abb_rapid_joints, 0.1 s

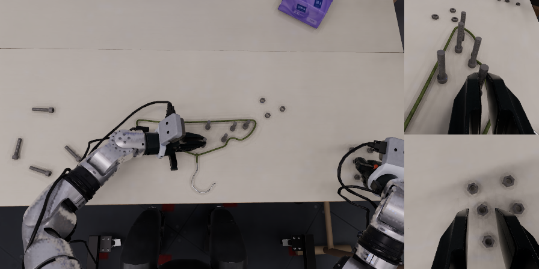R joints -26 -45 -18 15 3 70 39, 325 -364 44, 58 -3 -82, -7 -100 -1, 25. L joints -37 42 -49 17 -48 4 -42, 313 19 48, 26 -90 -34, -93 -34 17, 7. Camera 151 24 719, 26 -1 -97, 15 -99 5
T_ROB_R: MoveAbsJ [-25.9,-44.6,-18.2,15.1,2.8,69.7,39.5], vmax, fine, tool0;
T_ROB_R: g_MoveTo 24.7;
T_ROB_L: MoveAbsJ [-37.5,41.9,-48.5,17.3,-47.6,4.0,-41.9], vmax, fine, tool0;
T_ROB_L: g_MoveTo 7.3;

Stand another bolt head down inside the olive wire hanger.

T_ROB_R: g_MoveTo 25.1;
T_ROB_L: MoveAbsJ [-37.8,41.1,-48.6,17.2,-47.3,3.4,-41.9], vmax, fine, tool0;
T_ROB_L: g_MoveTo 0.0;
